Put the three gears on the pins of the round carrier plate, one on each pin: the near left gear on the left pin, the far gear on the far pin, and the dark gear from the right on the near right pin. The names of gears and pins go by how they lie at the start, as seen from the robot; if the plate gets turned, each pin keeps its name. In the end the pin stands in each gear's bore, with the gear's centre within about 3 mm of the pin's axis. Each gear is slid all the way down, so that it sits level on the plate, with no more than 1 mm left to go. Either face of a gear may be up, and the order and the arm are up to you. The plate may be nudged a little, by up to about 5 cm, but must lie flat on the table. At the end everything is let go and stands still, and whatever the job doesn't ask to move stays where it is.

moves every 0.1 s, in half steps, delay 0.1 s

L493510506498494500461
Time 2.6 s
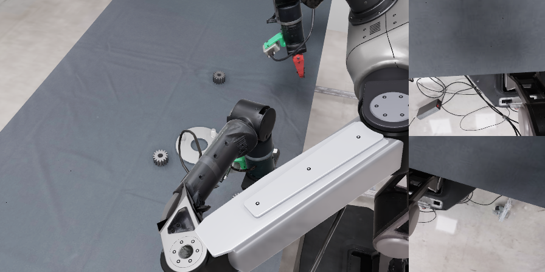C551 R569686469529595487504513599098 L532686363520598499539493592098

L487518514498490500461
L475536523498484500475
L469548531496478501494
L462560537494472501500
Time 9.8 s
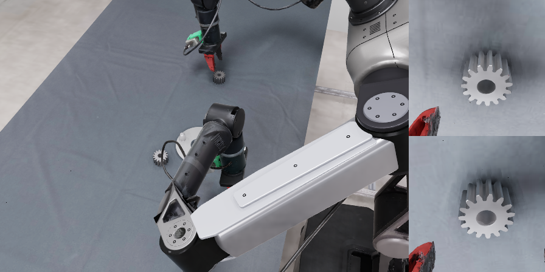C551 R509705495516598492542501591061 L519704377516599496521500598059

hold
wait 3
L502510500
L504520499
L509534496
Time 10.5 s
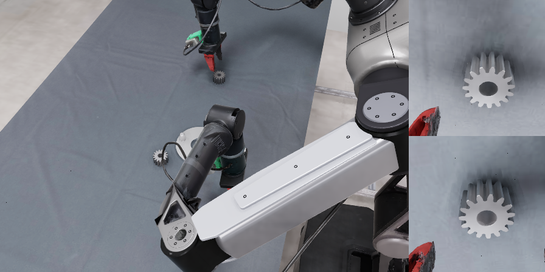C551 R509705495516598492542501591061 L519705377516599496521500598059

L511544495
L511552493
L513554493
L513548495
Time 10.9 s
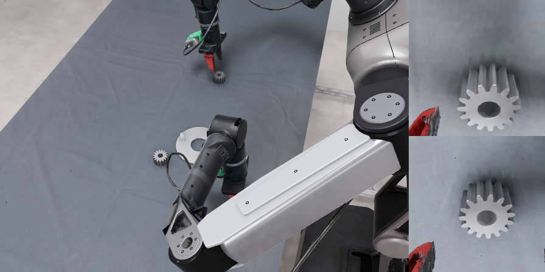C551 R509705495516598492542501591061 L520712376515599497522500598059

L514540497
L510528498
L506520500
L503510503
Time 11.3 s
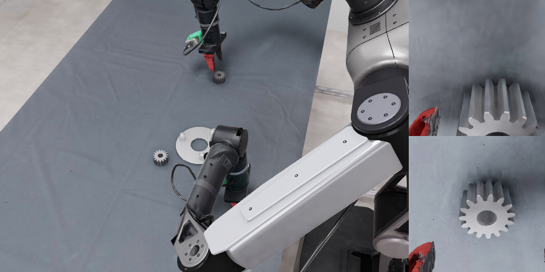C551 R509705495516598492542501591061 L522719375516599496522501598059

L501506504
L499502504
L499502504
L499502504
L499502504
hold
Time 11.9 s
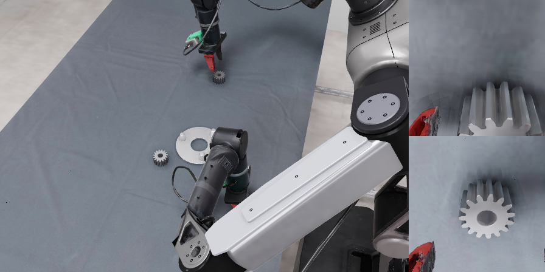C551 R509705495516598492542501591061 L522720375516599496521501598059

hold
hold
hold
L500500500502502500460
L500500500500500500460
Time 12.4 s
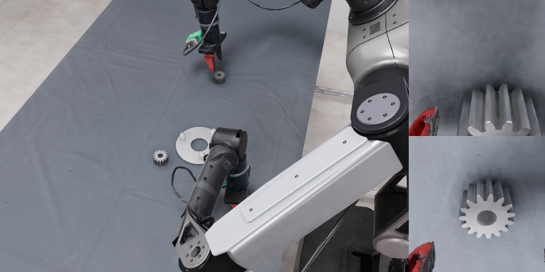C551 R509705495516598492542501591061 L522720375516599496521500598052

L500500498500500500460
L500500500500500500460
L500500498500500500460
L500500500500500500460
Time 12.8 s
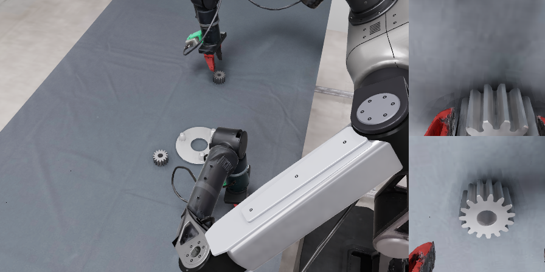C551 R509705495516598492542501591061 L522720375516599496521500598042

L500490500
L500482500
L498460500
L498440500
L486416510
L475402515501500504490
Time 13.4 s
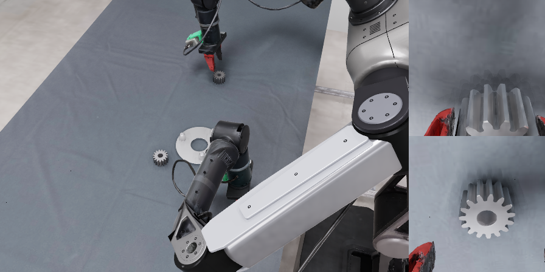C551 R509705495516598492542501591061 L523713376519598496520500598042

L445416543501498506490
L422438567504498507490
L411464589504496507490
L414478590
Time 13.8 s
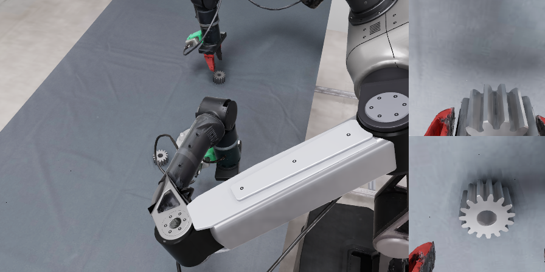C551 R509705495516598492542501591061 L512701384518598496516501599042

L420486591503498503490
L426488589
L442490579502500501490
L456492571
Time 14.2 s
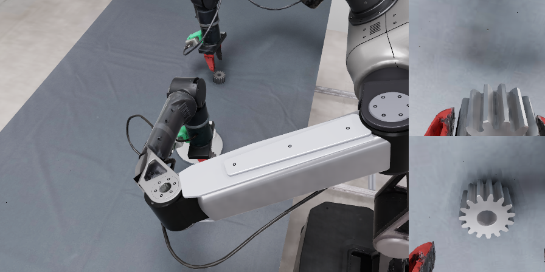C551 R509705495516598492542501591061 L499700396517599497514501599042

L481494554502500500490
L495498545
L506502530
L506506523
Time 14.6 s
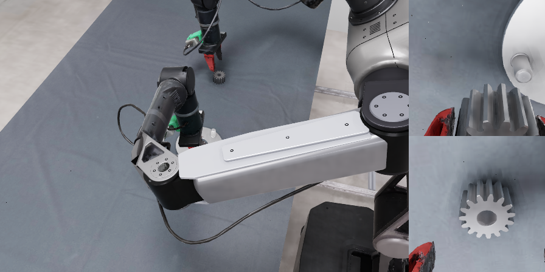C551 R509705495516598492542501591061 L494701405516599497513500599042

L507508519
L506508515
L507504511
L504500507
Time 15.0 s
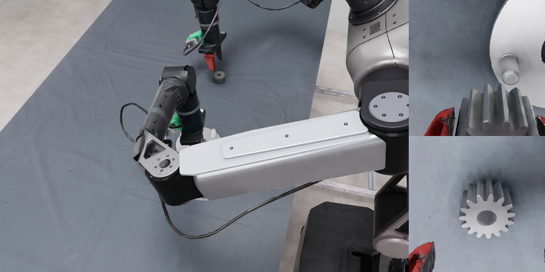C551 R509705495516598492542501591061 L495703407517599497514500599042

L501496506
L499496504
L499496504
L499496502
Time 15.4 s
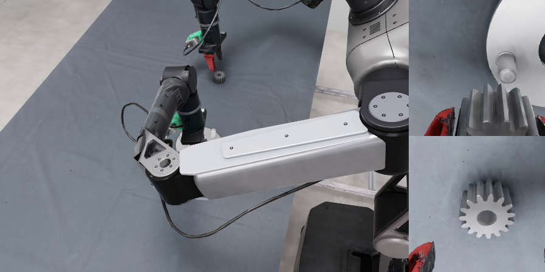C551 R509705495516598492542501591061 L496703408517599498514500599042

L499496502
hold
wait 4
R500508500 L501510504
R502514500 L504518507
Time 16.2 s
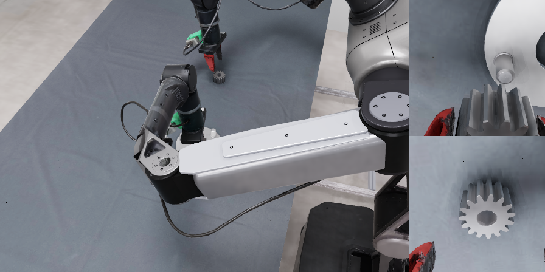C551 R509705495516598492542501591061 L495702408517599498514500599042

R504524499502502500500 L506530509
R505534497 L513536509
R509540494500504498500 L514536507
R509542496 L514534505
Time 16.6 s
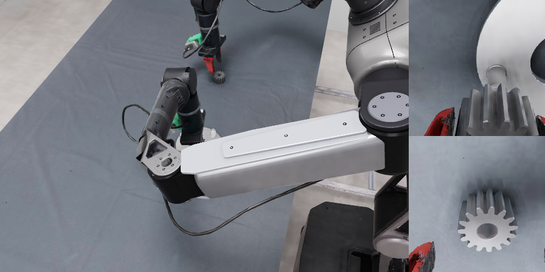C551 R509709495515599492542501591061 L495707410516599498514500599042

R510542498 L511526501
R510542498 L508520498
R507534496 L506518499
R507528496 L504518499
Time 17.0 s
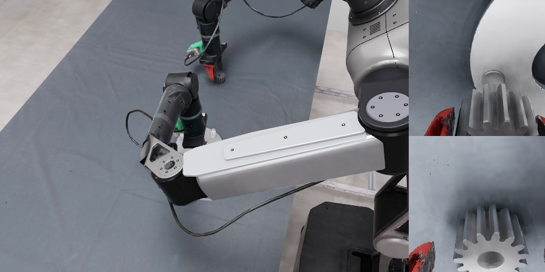C551 R510716494515599492543500590061 L496710410516599498514500599042

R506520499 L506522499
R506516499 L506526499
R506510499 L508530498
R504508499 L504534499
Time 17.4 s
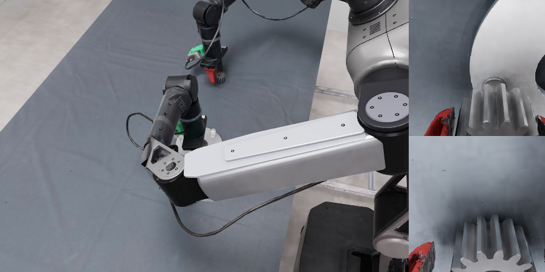C551 R510718494515599492543500590061 L495713411516599498514500599042

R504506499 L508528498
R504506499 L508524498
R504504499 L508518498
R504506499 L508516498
